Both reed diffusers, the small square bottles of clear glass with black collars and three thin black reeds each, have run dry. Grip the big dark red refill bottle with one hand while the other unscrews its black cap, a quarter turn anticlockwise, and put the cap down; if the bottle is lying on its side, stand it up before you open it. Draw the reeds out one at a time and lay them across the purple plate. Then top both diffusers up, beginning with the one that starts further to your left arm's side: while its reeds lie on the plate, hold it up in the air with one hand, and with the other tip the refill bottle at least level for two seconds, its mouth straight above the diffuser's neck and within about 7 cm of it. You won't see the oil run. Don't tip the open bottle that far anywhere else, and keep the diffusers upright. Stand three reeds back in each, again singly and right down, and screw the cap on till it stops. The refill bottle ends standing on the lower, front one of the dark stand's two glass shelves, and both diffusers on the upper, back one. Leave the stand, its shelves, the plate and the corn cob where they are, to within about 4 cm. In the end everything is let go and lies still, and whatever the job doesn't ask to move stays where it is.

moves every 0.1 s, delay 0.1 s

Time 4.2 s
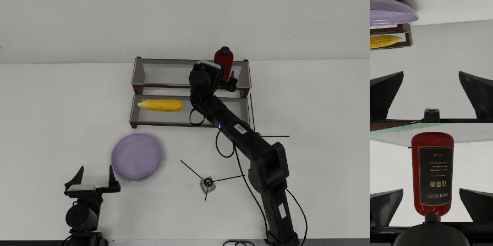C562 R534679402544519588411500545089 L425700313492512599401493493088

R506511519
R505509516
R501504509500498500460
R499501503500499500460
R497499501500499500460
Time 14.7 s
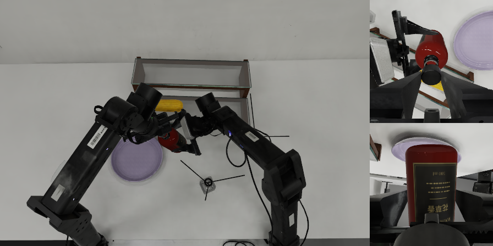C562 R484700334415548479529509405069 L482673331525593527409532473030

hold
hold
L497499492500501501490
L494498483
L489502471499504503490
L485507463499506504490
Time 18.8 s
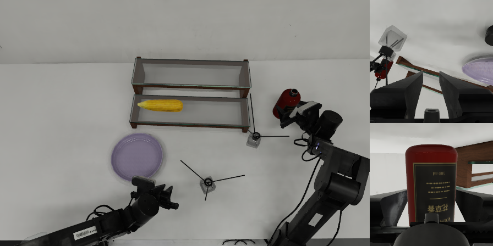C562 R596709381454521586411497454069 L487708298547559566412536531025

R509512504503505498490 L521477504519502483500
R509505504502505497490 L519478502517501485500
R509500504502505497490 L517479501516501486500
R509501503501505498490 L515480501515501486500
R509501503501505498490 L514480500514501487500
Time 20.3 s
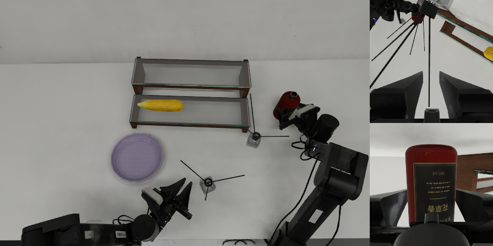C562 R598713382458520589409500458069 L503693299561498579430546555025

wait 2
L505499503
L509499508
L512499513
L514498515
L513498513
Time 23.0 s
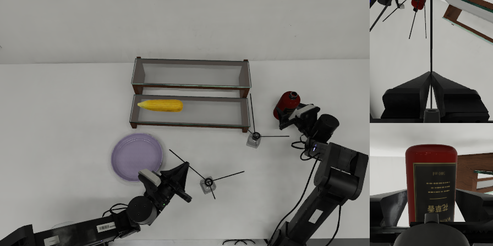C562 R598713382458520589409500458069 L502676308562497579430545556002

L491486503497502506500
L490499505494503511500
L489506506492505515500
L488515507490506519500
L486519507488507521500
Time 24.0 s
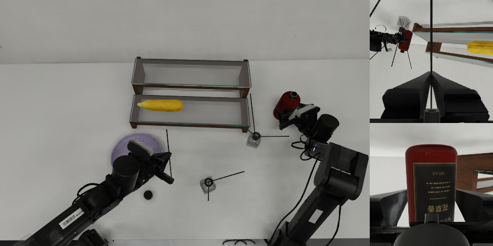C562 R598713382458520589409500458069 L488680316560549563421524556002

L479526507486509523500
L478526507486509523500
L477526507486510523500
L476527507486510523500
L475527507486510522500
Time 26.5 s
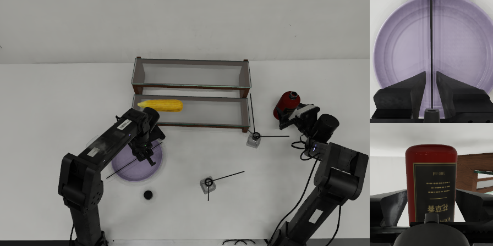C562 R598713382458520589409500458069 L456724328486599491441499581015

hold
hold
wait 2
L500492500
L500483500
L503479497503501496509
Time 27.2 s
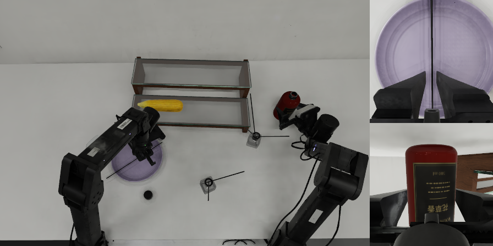C562 R598713382458520589409500458069 L456723328485598490441499581015

L506479495505503492509
L514483491509507486505
L522487490511509481500
L529488488513510478500
L532489489515511477500
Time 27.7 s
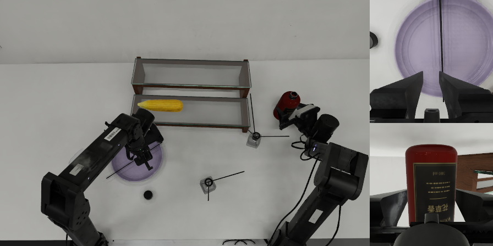C562 R598713382458520589409500458069 L460715324501600502448499585024

L533489488515511476500
L534489489516511476500
L534488490516511476500
L534487489516512476500
L534486489515512475500
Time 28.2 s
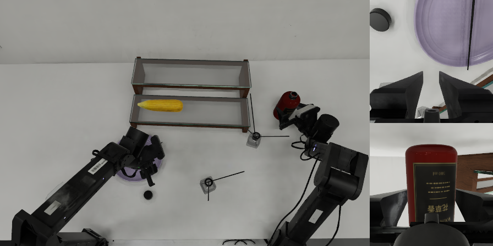C562 R598713382458520589409500458069 L473711316535591521462494592024

L534486488515512475500
L534485488516512475500
L533484488516511475500
L532482488516511475500
L531482486516511475500
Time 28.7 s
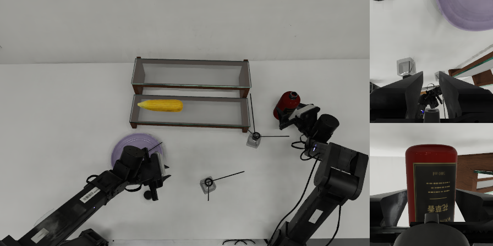C562 R598713382458520589409500458069 L487709309568568529476483596024

L529481486515511476500
L527480487514510478500
L524480488514509479500
L522482487513509480500
L519483488512509481500
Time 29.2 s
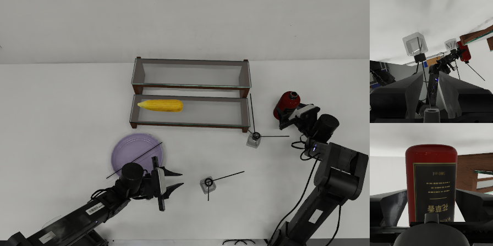C562 R598713382458520589409500458069 L498705302588538527484470594024

L518482488511508482500
L517482487510508483500
L516483486510507483500
L514484486509506485500
L513484487508505487500
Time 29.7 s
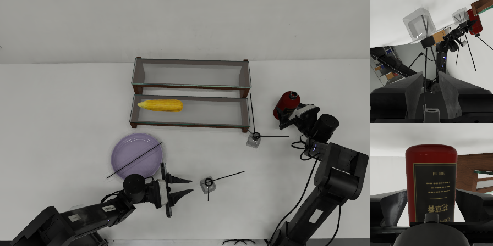C562 R598713382458520589409500458069 L506703296597515519488460591024

L511485489506503490500
L508489491505502492500
L504491496503500495500
L501493499501500496500
L499495500
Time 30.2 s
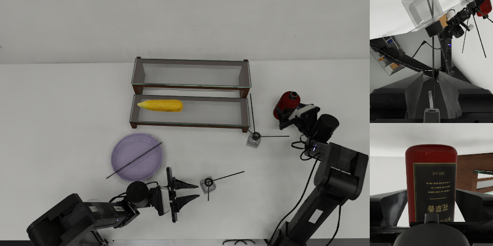C562 R598713382458520589409500458069 L511700291599504514489455588024

L499495500
L499495500
L499495500
L499497500
L499498500
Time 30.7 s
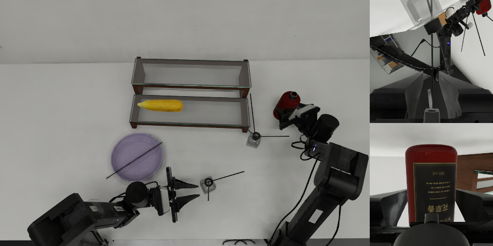C562 R598713382458520589409500458069 L511699291599503515488455588024

hold
hold
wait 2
L506500501
L512500502
L519500502
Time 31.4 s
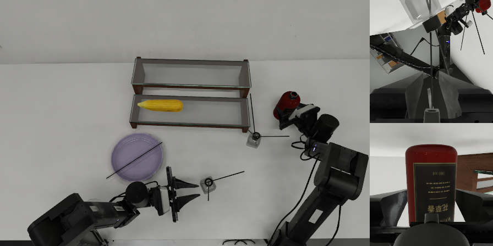C562 R598713382458520589409500458069 L512698292599502514488455588024

L522500503
L519501503
L516502503
L509503502500499501477
L504502501500499501477
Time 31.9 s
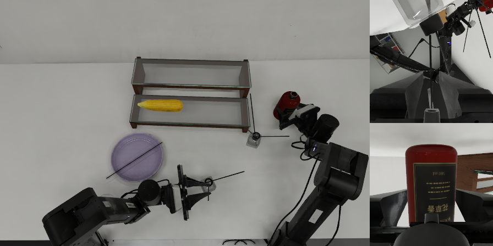C562 R598713382458520589409500458069 L520699293599501514488454588018

L501502500500499501489
hold
hold
hold
hold
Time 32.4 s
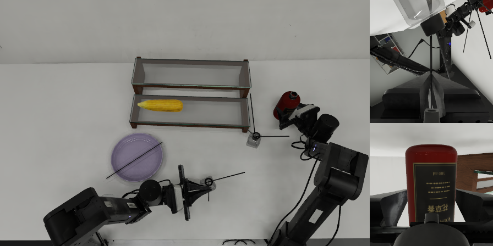C562 R598713382458520589409500458069 L521699293599502515488455588002

hold
hold
hold
L499496498
L499491496499500501499
L498481491498501500499
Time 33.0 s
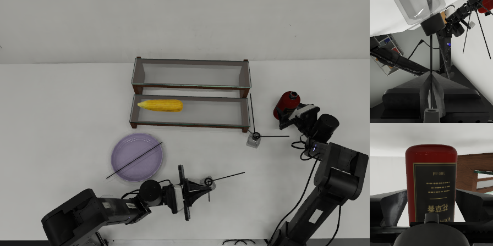C562 R598713382458520589409500458069 L521698293599503516487455588002

L498475488
L498471486498501500499
L498471485
L497471485
L497471485
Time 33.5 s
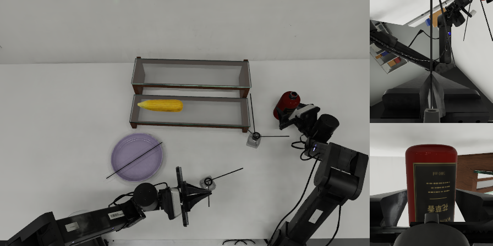C562 R598713382458520589409500458069 L519685287599502515488455588002

L496478489496499503499
L495484493495498505499
L490495501493495509499
L485501507491493513499
L480508513489492516499
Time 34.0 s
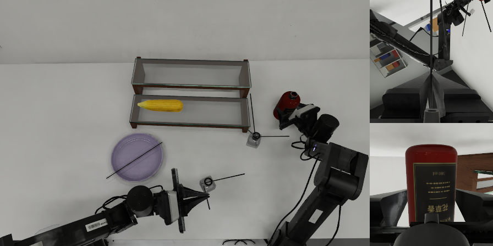C562 R598713382458520589409500458069 L516677284598511519487459590002

L477512516488491518499
L474517517487490519499
L471518518487490520499
L469521520486489521499
L469522520486489521499
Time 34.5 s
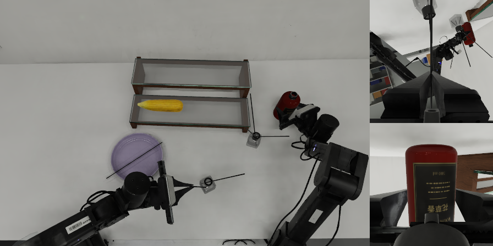C562 R598713382458519589409500458069 L504684292585544529482473594002

L469523520486490521499
L468522520487490521499
L467521520487490520499
L467521520487490520499
L467521520487490520499
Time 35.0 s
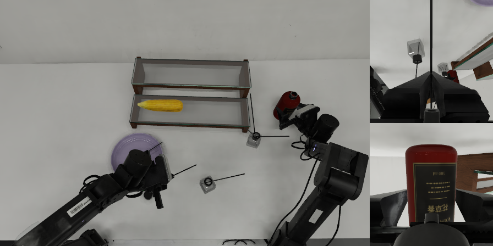C562 R598713382458519589409500458069 L488695302558576529470487595002

L467521520487490520499
L466521519487490520499
L467520519487490520499
L467520519487490520499
L467521519487490520499
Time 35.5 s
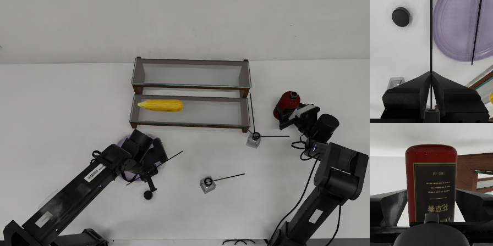C562 R598713382458519589409500458069 L472706312523596516457495590002

L467521518486490520499
L469521517486490519499
L475520513488491517499
L480519510490492514499
L489517506494494509499
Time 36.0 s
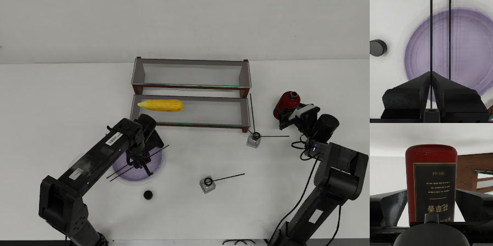C562 R598713382458519589409500458069 L458717320491600496445498584002

L494517503496496505499
L500515500498497501499
L501514501
L502508501500499498514
L502504502501499498514
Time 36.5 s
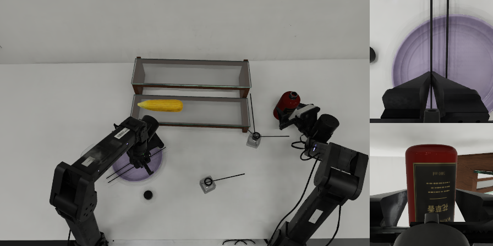C562 R598713382458519589409500458069 L455724320484598490442499582003

L503501501500499499511
L503500501
L503499500
L502500499
hold
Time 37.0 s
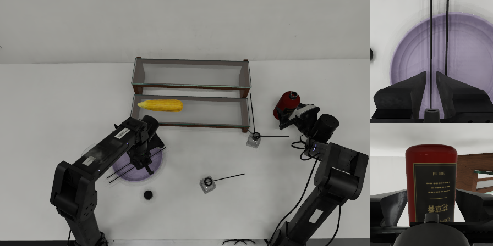C562 R598713382458519589409500458069 L455724321484598491442498581015

hold
hold
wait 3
L500492500
L500483500
L505478498503502496509
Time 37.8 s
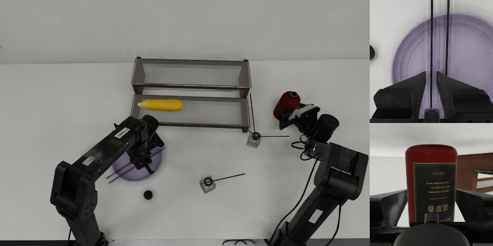C562 R598713382458519589409500458069 L455723321485598490441499581015

L510477495506503493509
L524480490510506488505
L535483488513507484500
L545484487516508481500
L548483489517508479500
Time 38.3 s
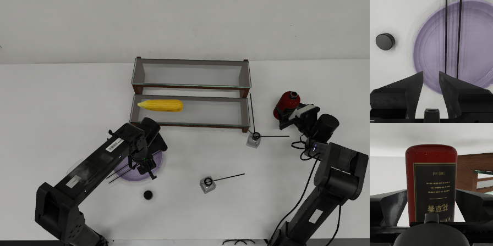C562 R598713382458519589409500458069 L465713316500600504447496585024

L550483489517508479500
L551482489517508478500
L552482488518508478500
L552481488518508477500
L553480488517508477500
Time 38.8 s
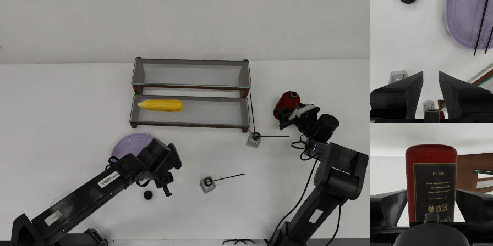C562 R598713382458519589409500458069 L487707308532591527458488590024

L553478488517508477500
L553477488518507477500
L552476487518507477500
L548476489516505479500
L545476489514504480500
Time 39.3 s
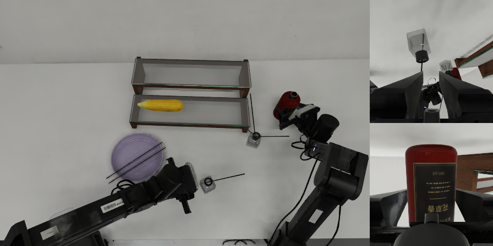C562 R598713382458519589409500458069 L510701300562568538468478592024

L534480493510502486500
L525484496506500490500
L513489501504499494500
L507489503503498495500
L503491504502498497500
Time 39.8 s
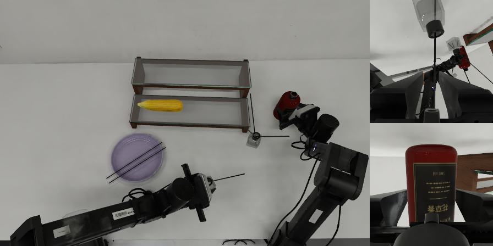C562 R598713382458519589409500458069 L522697296573555541468473591024

L502493504502499497500
L502494504502499498500
L501494503
L501495503
L501496502
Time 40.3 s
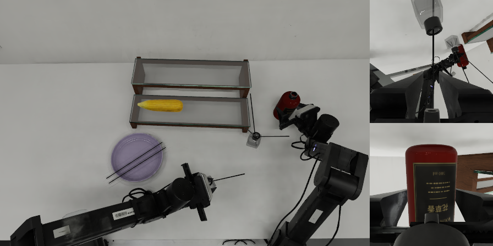C562 R598713382458519589409500458069 L523696296573554543467473590024

L501497501
hold
hold
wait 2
L504503503
L508507505
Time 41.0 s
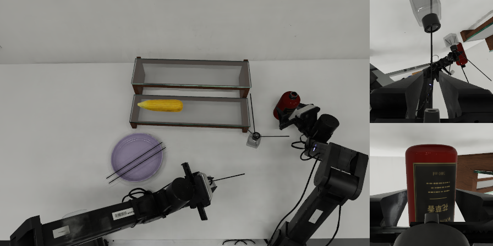C562 R598713382458519589409500458069 L523695297573552543467472590024

L513510508
L516512509
L515509508
L512507506
L507503503499500499477
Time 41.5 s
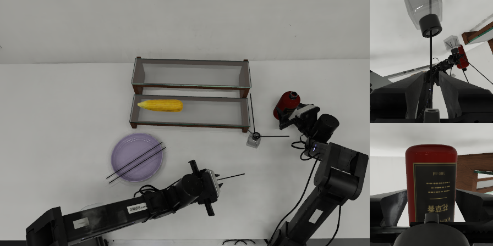C562 R598713382458519589409500458069 L529700301573553544466471590024

L503501501499500499477
L501501500499500499489
hold
hold
L500502499
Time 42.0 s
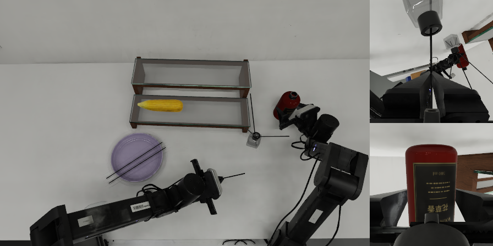C562 R598713382458519589409500458069 L530700301573552544466472590002

L499502499
L499502499
hold
hold
L503493499
L506485498500501499499
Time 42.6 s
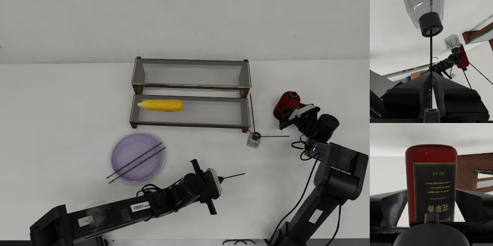C562 R598713382458519589409500458069 L530700301573552544466472590002

L511475496
L512471495499500499499
L513469494
L512471495
L512473496
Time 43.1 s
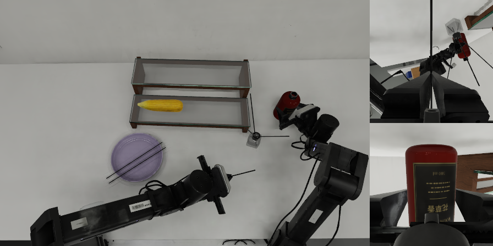C562 R598713382458519589409500458069 L536687300575550543466474590002

L512474496
L498485500497498506499
L484496503494496511499
L462512510489494517499
L447520513486492521499
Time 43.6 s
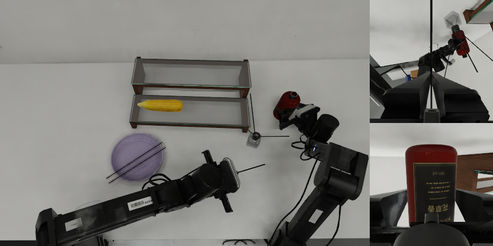C562 R598713382458519589409500458069 L536678300570558542465476591002

L437529515484492522499
L436532513484492522499
L435535512484492522499
L435535511484493522499
L435534511484493522499
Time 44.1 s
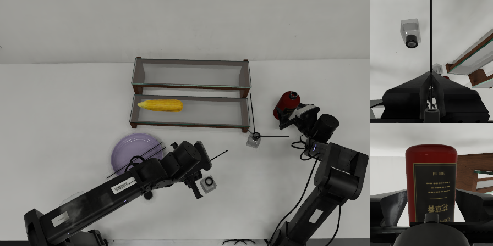C562 R598713382458519589409500458069 L507691307541585532457487589002

L435535510484494522499
L435535510484494522499
L436534509483494521499
L438534508483494521499
L439533508483494520499
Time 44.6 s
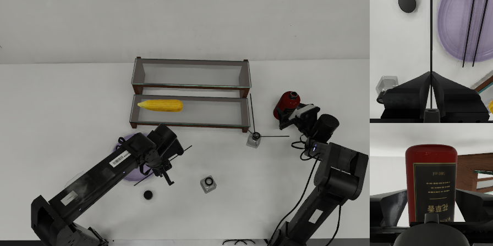C562 R598713382458519589409500458069 L478707314509599511447495585002

L449530506486496518499
L459527504488497515499
L476522500492499510499
L487519498495500506499
L495514497497501503499
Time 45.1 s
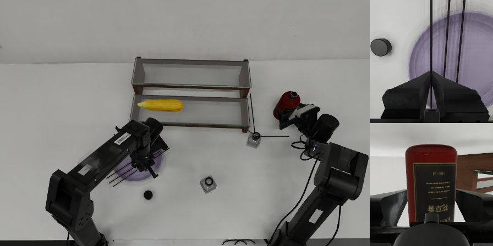C562 R598713382458519589409500458069 L460720317487599492440499580002

L497513498
L498508498499501501514
L498503498499501501514
L498500498499501501511
L497499497
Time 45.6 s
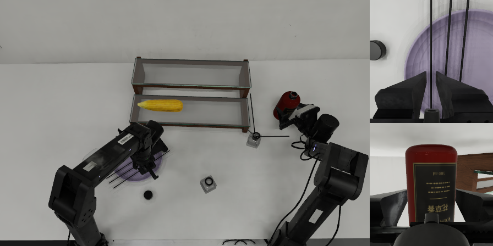C562 R598713382458519589409500458069 L459724317487599492440499580014

L497499497
L497499497
L498499497
L499499498
hold
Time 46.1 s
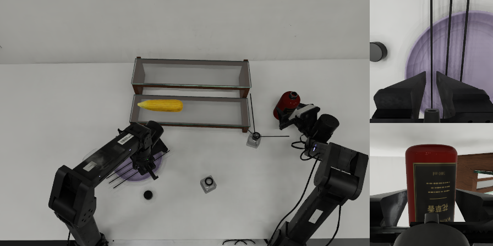C562 R598713382458519589409500458069 L459724316486599491441499580015

hold
hold
hold
L500491500
L500483500
L504479500503499497509
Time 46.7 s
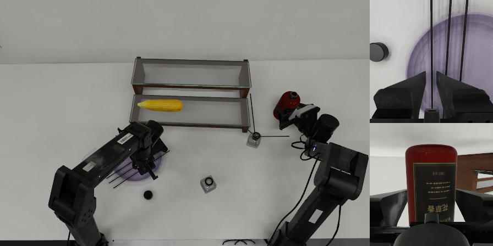C562 R598713382458519589409500458069 L459722316486599490441499581015

L508480500506497494509
L521483503512494489506
L531486505516492485500
L541487508519491482500
L544487510520490481500
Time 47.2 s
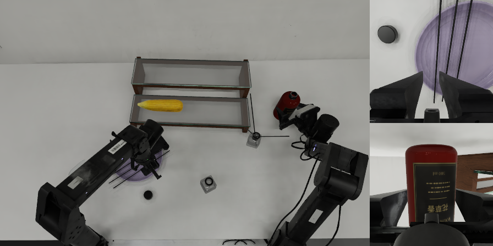C562 R598713382458519589409500458069 L466714317498600507436494577024

L546488512520489480500
L546487513520489479500
L547486514520489479500
L547485514521489479500
L547484514521488479500
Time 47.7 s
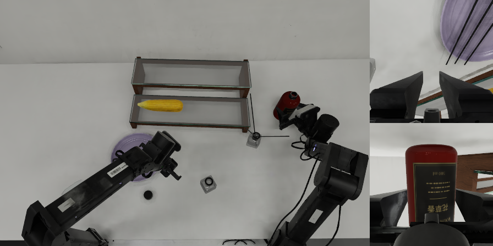C562 R598713382458519589409500458069 L486710320523590537425492565024

L547483515521488478500
L546481515521488477500
L546481514521488477500
L546480513521489477500
L545479512521489477500
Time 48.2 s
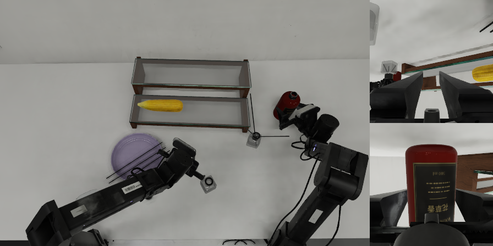C562 R598713382458519589409500458069 L507705324538565566415497552024

L543478511520489476500
L542478510520489476500
L541478509519489476500
L539477507519489476500
L537476506519490476500
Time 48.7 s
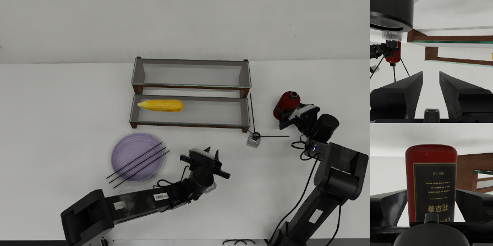C562 R598713382458519589409500458069 L527700328541531586409509541024

L535478505518490477500
L535479504518490478500
L536479502518491478500
L531482501515492482500
L526485501511494486500
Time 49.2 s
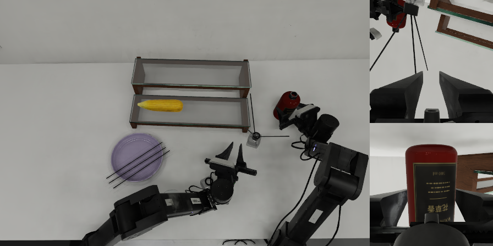C562 R598713382458519589409500458069 L546693331533493594410528534024

L517489501507496492500
L512495500504497496500
L505499500502498498500
L502501499
hold
